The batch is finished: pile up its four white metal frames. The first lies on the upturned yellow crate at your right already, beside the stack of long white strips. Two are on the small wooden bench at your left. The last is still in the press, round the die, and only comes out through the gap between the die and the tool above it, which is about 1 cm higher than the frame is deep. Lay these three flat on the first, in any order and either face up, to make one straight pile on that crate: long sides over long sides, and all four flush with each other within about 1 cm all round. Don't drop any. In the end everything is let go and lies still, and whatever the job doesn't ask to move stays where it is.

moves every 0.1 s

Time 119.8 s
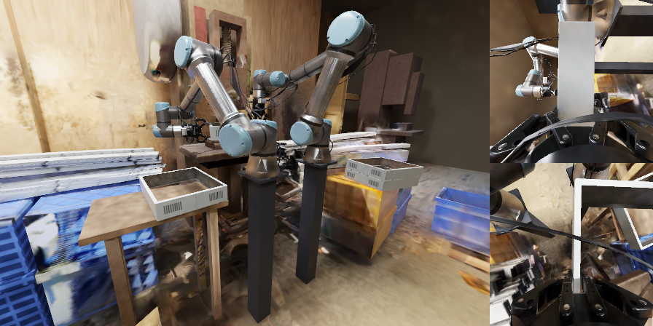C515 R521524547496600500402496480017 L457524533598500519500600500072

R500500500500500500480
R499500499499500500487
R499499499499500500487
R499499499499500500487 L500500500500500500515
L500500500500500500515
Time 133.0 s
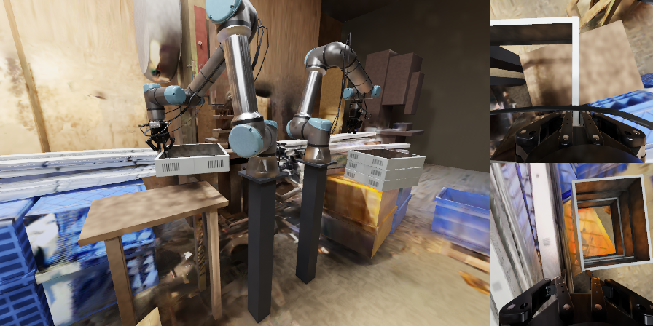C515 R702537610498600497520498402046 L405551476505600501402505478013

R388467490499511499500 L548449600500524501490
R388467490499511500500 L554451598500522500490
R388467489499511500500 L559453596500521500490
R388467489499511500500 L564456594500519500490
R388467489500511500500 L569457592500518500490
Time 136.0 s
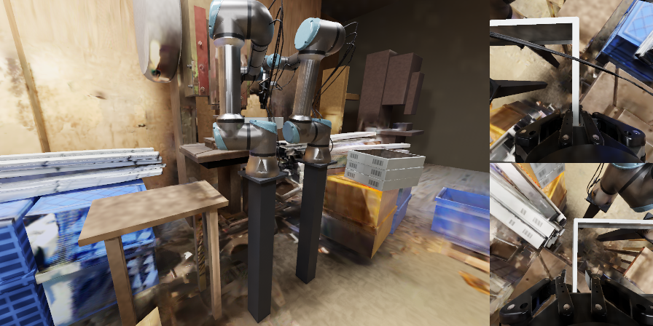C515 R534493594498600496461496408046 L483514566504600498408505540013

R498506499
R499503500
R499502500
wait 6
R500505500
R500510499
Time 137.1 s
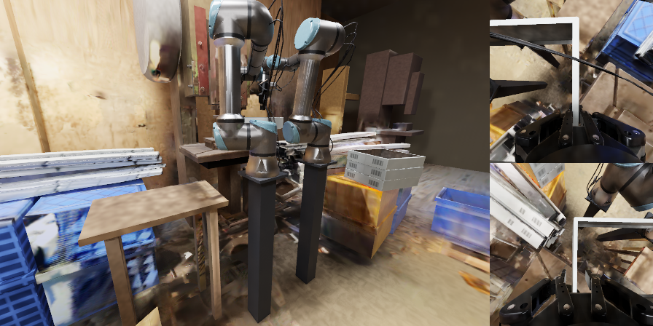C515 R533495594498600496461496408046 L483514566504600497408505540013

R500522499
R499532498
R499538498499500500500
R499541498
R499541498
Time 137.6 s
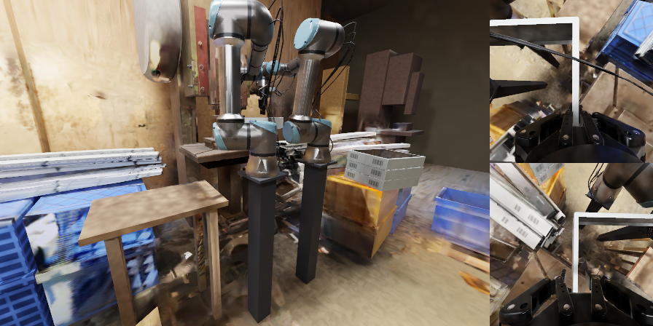C515 R533502593498600496461495408046 L483514566504600498408505540013

R499539498
R499534498
R499530498
R499521499500500500460
R500513499500500500460
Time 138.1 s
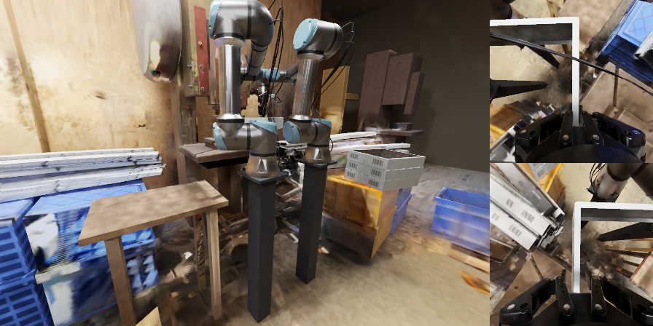C515 R533513593498600495461495408046 L483514566504600498408505540013

R500507500500500500460
R500503500
R500502500500500500467
R500501500500500500481
R500500500500500500487
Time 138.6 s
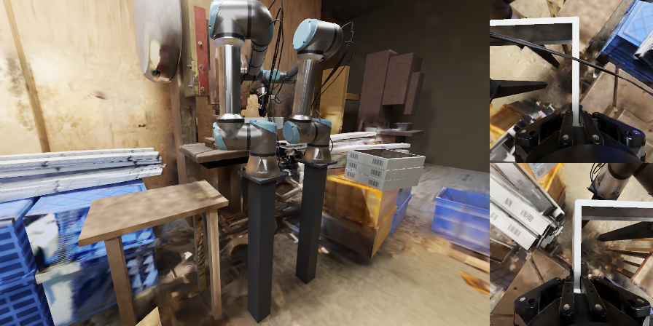C515 R533514593498600495461495408013 L483514566504600498408505540013

R500500500500500500487
R500500500500500500487 L500500500500500500533
L500500500500500500533
L500500500500500500533
L500500500500500500533
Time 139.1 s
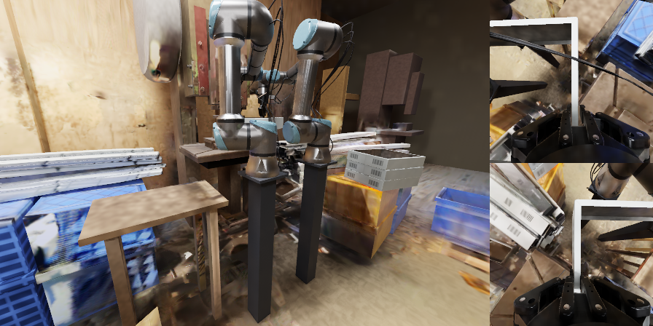C515 R533515593498600495461495408014 L483514566504600498408505540023

L500500500500500500523
L500500500500500500509
L500495500
L500489500
L499476501
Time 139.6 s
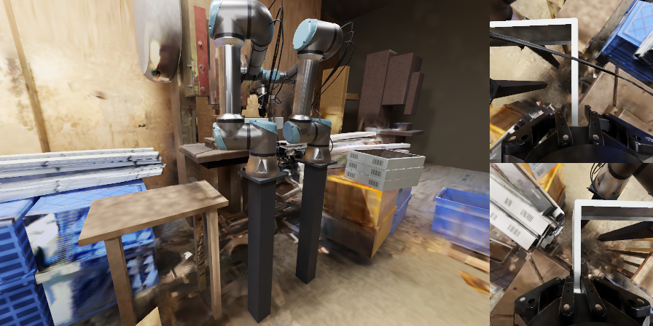C515 R533515593498600495461495408014 L483513566504600498408505540046

L499463501
R506500502500502500490 L496451498
R512500504500505500490 L493441495
R528500510500510500490 L484440483
R543501514500516500490 L476442472
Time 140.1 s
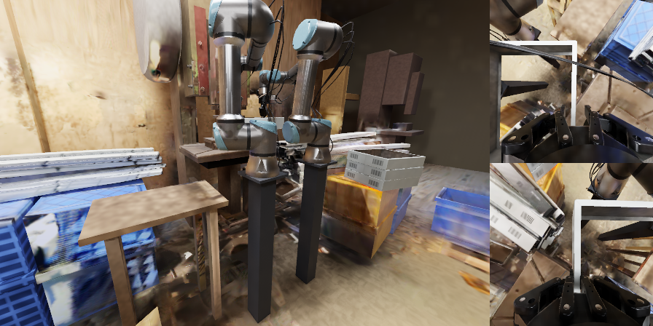C515 R536514594498600496458495410014 L482499565504600498408505540046

R564502521500523501490 L471451465
R581503527500529501490 L469458461
R595504530500532501490 L473469466
R605505532500534500490 L478476472
R610506531500533500490 L485485481
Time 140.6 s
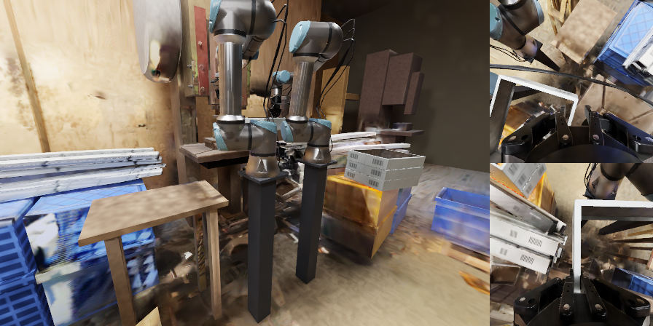C515 R560515602496600497434495425014 L474488555504600498408505540046

R614506530500533500490 L490491488
R616507528500530500490 L494495493
R617507526500529501490 L497497496
R618508523500526501490 L498498498
R618509521500524501490
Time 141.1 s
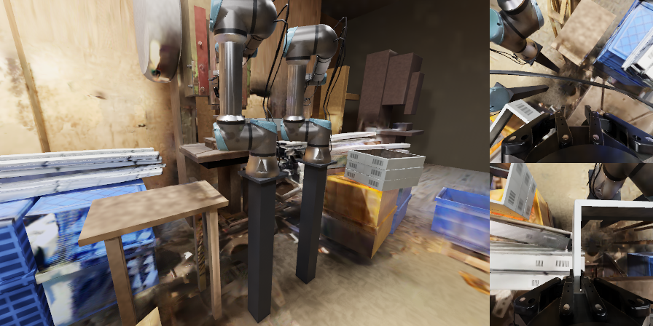C515 R594517611495600498414494450014 L472486553504600498408505540046

R619509518500522501490
R620508516500520500490
R620508513500517500490
R621508511500515500490
R621508507500513500490
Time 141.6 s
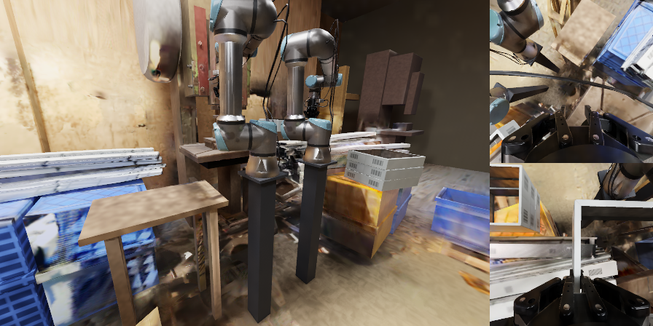C515 R629519616494600499405494468014 L472486552504600498408505540046

R621508505500511500490
R621508501500510500490
R622507499500508501490
R622507496500506501490
R622507493500505501490
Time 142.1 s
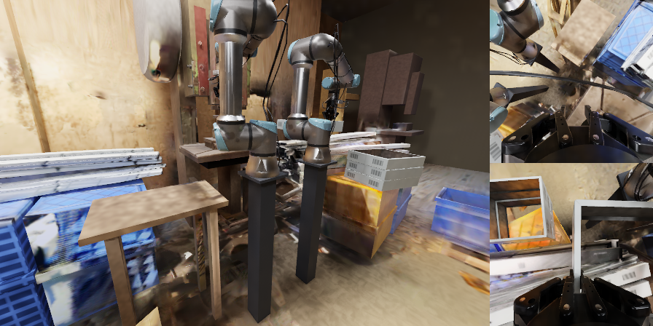C515 R666521617494600500403494477014 L472486552504600498408505540046

R621508490500503500490
R620508488
R620508485
R620508483500499500490
R619509481
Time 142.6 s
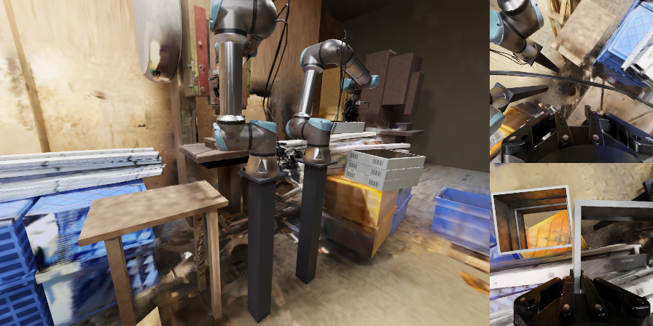C515 R698523614494600501402494479014 L472486552504600498408505540046

R619509480500497501490
R619510478500497501490
R618511476500496501490
R618512475500495501490
R617513473500495501490
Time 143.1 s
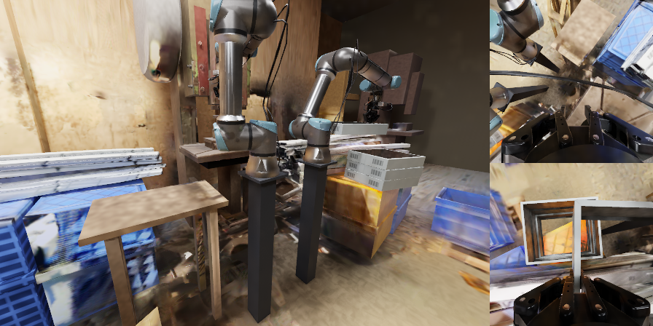C515 R734526609493600501403493476014 L472486553504600498408505540046

R617515473500495501490
R616516472500494501490
R616519472499494500490
R615522471499494500490
R604533473499495500490
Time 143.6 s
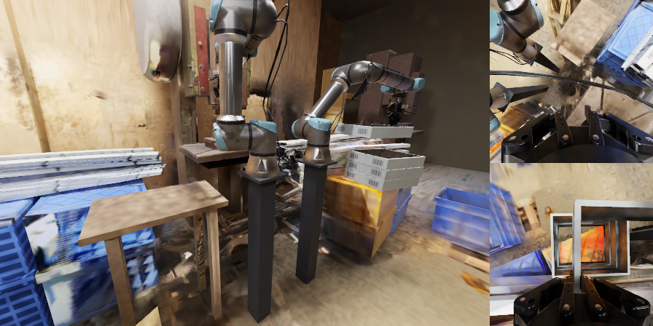C515 R769530601493600500405493471014 L472486553504600498408505540046

R593544475500496501490
R570555481500497501490
R551562485
R531557490
R518549494
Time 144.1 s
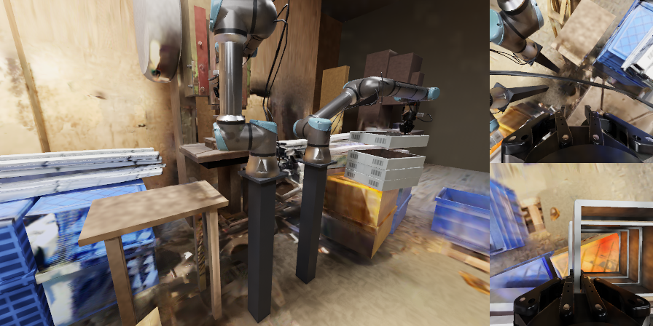C515 R793545595492600500406492467014 L472486553504600498408505540046

R509534496
R505521498
R502513498
R500508499
R500505499
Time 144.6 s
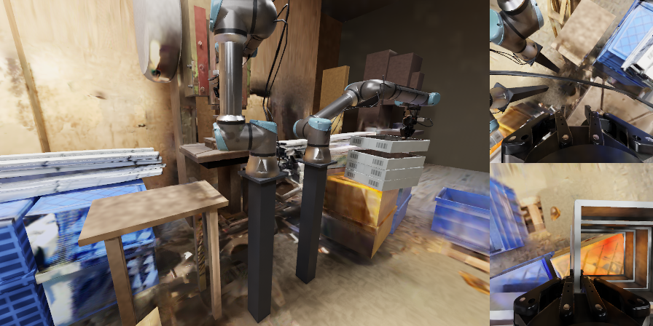C515 R795551594492600500406493467014 L472486553504600498408505540046

R500504499
R500503499
R500502499
hold
hold
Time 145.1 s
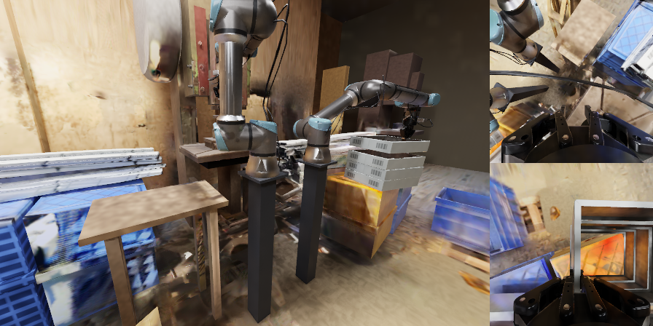C515 R795552594492600500406492467014 L472486553504600498408505540046

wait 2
R500506500
R500512500
R500520500
R499526500
R499525500
R499522500
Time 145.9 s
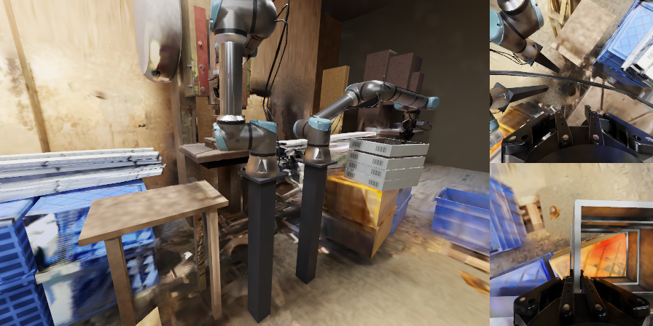C515 R794558594492600500406492467014 L472486553504600498408505540046

R499515500
R500509500
R500505500500500499527
R500502500500500499527
R500501500500500499527
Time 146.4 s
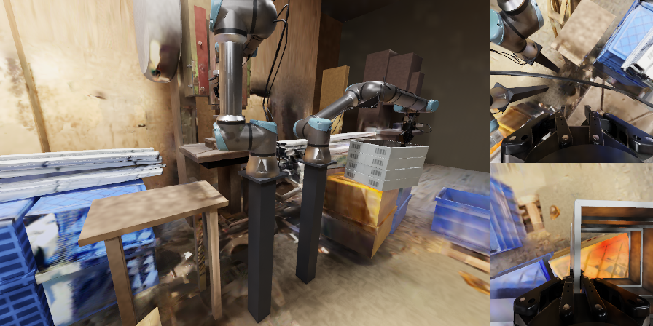C515 R794561594492600500406493467014 L472486553504600498408505540046

R500500500500500500527
R500499501500500500519
R500498501500500500505
R501492501
R501488501
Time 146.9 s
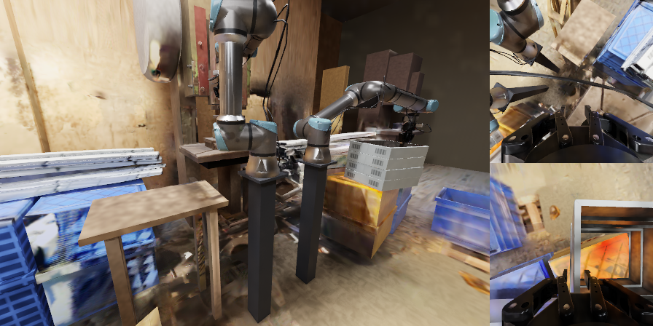C515 R794561594492600500406492467040 L472486553504600498408505540046

R501476500
R502465500
R502451500
R503441500
R503438499
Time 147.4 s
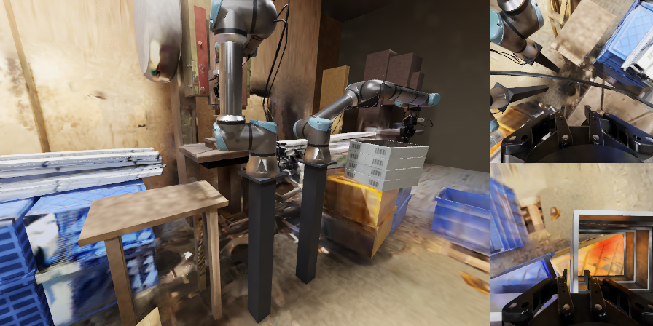C515 R795550594492600500406492467040 L472486553504600498408505540046

R502437499
R502447499
R501457499
R501471499
R500482499
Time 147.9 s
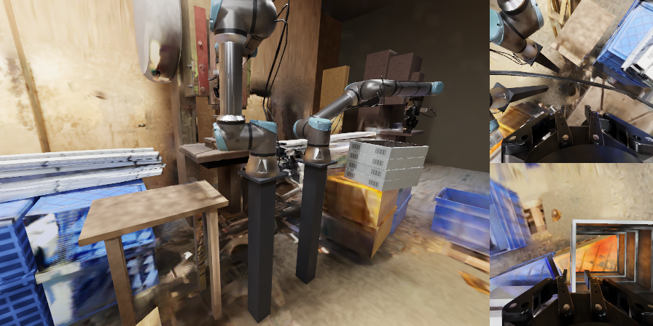C515 R796535594492600500406493467040 L472486553504600498408505540046

R500491499
R500496499
hold
hold
hold
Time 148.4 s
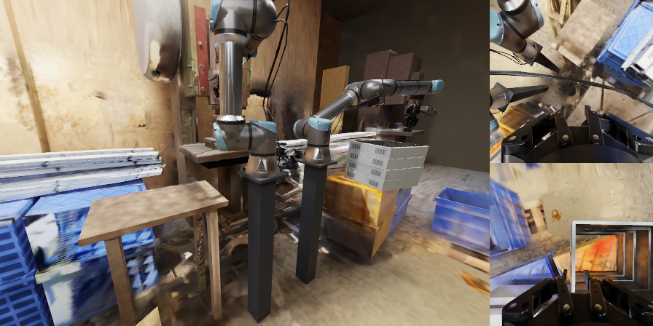C515 R796533594492600500406493467040 L472486553504600498408505540046

hold
hold
hold
R500502500
hold
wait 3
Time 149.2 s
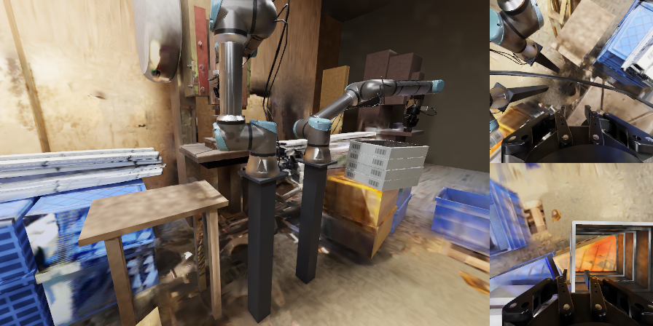C515 R796534594492600500406492467040 L472486553504600498408505540046

hold
hold
hold
hold
hold
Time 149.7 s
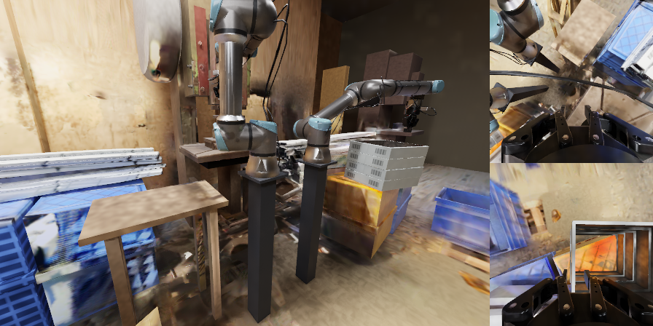C515 R796534594492600500406492467040 L472486553504600498408505540046

hold
hold
hold
hold
hold
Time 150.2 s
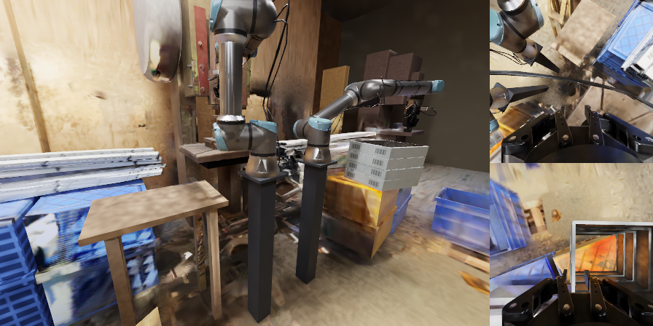C515 R796534594492600500406492467040 L472486553504600498408505540046

done
